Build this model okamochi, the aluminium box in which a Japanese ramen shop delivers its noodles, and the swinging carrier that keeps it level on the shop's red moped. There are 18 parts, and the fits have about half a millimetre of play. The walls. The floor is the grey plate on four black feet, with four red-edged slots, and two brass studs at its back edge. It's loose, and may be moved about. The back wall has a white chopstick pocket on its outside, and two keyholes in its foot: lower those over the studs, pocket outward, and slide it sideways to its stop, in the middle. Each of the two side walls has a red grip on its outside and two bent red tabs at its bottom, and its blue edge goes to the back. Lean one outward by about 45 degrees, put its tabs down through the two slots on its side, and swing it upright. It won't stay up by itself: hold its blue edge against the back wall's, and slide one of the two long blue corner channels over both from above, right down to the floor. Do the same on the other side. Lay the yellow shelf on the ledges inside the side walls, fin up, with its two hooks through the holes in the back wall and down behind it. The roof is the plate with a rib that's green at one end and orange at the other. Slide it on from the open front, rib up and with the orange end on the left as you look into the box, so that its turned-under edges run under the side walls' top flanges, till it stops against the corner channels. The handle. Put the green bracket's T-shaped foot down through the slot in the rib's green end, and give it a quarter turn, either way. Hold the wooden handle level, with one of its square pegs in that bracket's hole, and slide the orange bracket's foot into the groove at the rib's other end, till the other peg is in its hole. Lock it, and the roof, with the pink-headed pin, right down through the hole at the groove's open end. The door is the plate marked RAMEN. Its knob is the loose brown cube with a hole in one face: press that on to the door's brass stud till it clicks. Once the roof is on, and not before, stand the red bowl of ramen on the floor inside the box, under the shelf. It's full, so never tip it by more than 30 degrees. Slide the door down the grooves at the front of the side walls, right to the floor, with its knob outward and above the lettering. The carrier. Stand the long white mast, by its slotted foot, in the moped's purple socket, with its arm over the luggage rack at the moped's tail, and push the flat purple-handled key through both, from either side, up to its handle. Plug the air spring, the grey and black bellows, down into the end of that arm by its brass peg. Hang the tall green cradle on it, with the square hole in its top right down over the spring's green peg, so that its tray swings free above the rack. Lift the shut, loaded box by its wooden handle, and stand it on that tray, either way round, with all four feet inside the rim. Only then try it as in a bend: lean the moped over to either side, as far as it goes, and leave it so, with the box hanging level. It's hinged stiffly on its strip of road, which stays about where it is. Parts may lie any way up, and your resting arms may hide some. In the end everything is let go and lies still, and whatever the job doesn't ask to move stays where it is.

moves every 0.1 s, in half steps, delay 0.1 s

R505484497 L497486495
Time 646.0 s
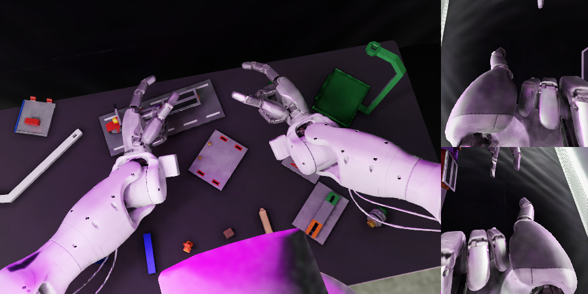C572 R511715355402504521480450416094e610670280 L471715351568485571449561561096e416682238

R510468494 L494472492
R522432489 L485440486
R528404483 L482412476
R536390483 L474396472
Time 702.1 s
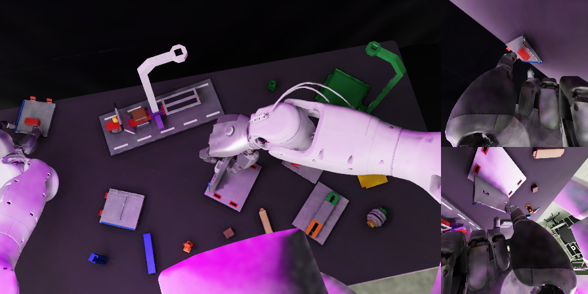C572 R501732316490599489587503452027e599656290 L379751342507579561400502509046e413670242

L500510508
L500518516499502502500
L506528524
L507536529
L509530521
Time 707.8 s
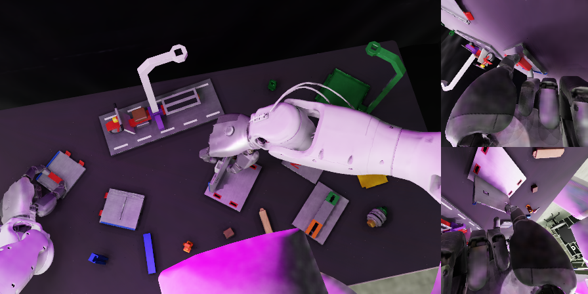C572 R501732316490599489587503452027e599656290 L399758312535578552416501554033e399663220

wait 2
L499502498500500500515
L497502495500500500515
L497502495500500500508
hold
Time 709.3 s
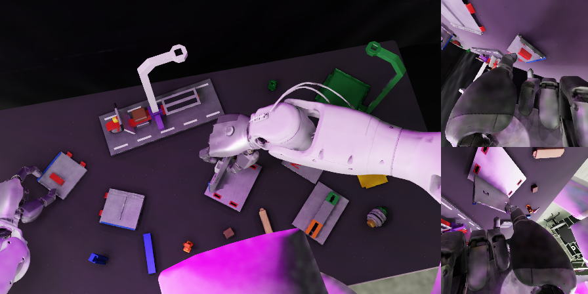C572 R501732316490599489587503452027e599656290 L397748308530588536441488580043e397654215

L508480515486576552491
L510490515486576550490
L510496515488576551495
L509502513490564543500
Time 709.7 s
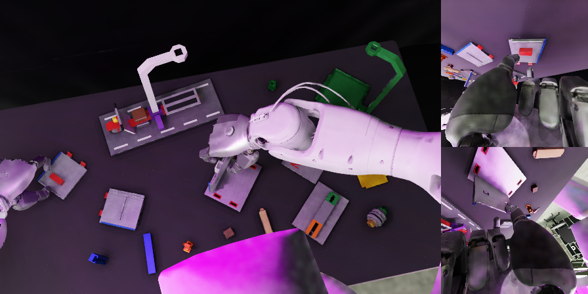C572 R501732316490599489587503452027e599656290 L399746310507599515501485599031e398649222

L507506512492554537500
L506506508493536525500
L506504508496522514500
L501502502498510506500
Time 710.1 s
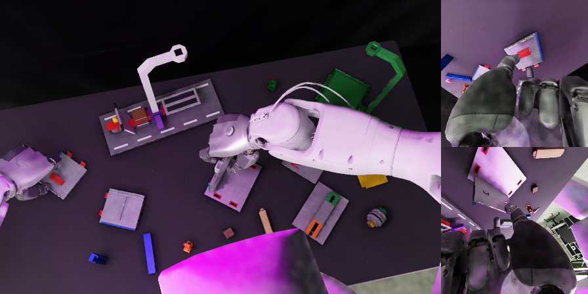C572 R501732316490599489587503452027e599656290 L400748311491599510531493595031e401647230

hold
hold
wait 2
L502512501
L502524501499496502500
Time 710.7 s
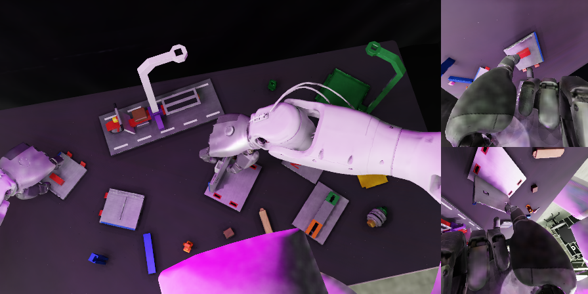C572 R501732316490599489587503452027e599656290 L400749311491599510532494595031e402648231

L501536502
L497544503
L499534504
L499522502
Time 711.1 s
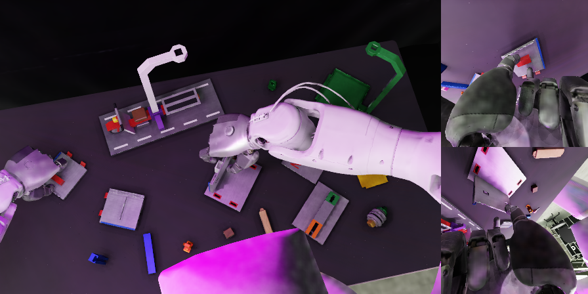C572 R501732316490599489587503452027e599656290 L400756312490599509530494595031e403652234

L504512501501500498488
L506508500500500500488
L506504502500500500486
L504502501500500500491
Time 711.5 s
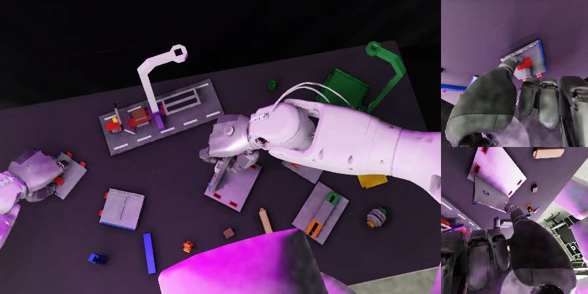C572 R501732316490599489587503452027e599656290 L401758312490599509530494595014e404653235

L502502501500500500488
L500502500500500500489
L501502498500500500489
hold
